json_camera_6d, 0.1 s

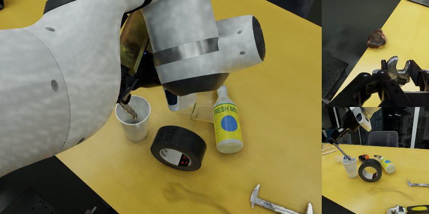R -122 -59 717, -79 11 61, 25 -84 48, 39. Camera 796, 0 -56 -83
{"arm": {"position": [-0.122, -0.059, 0.717], "rotation": [-0.564, -0.527, -0.635, 0.247, -0.842, 0.480], "gripper": 0.039}}

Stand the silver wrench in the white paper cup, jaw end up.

{"arm": {"position": [-0.124, -0.087, 0.707], "rotation": [-0.510, -0.497, -0.702, 0.220, -0.864, 0.452], "gripper": 0.000}}
